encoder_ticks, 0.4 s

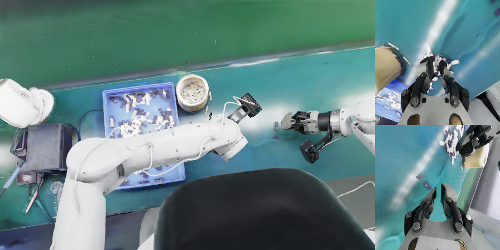R joints -77 -10 55 -91 -125 -12 -53, 338 -316 63, 19 75 -63, 55 45 70, 10. L joints 17 -91 5 -82 26 29 -61, 356 -140 44, 26 -25 -93, -83 -55 -8, 10. Camera 184 29 978, 21 -3 -98, -15 -99 0
1175,1932,2675,1016,622,1915,1443,10,2244,1015,2108,1114,2339,2375,1350,10

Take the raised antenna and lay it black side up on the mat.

1174,1937,2727,918,1235,1468,1839,9,2229,1120,2193,944,2508,2340,1540,4
